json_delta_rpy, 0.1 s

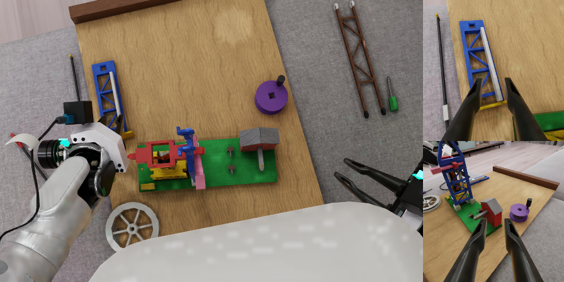R 208 -185 154, 72 65 -25, 67 -74 0, 18. L 371 141 61, 69 -25 -68, -18 -97 18, 23. Camera 163 17 781, 19 -4 -98, -20 -98 0

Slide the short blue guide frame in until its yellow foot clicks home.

{"left": {"position": {"x": -0.5, "y": -0.2, "z": -0.8}, "rotation": {"roll": -0.1, "pitch": 0.2, "yaw": 0.2}}}
